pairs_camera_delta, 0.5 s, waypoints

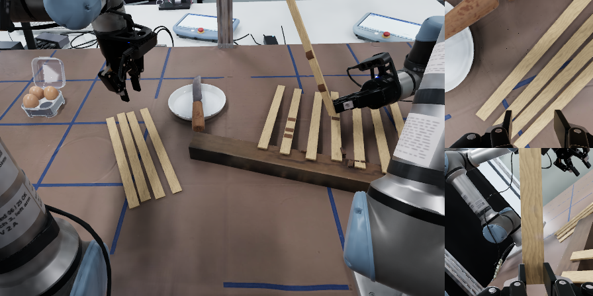R 267 -94 715, -90 32 -31, -34 -4 94, 23. L -234 -143 775, 3 70 72, -43 66 -62, 45. Camera 601, -3 -70 -71

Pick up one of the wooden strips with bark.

R: position x=+4 y=-2 z=+0 rotation rx=+0.5 ry=-1.8 rz=+1.8 grip=-23 | L: position x=+31 y=-15 z=+11 rotation rx=-0.8 ry=-14.6 rz=-15.0 grip=+1
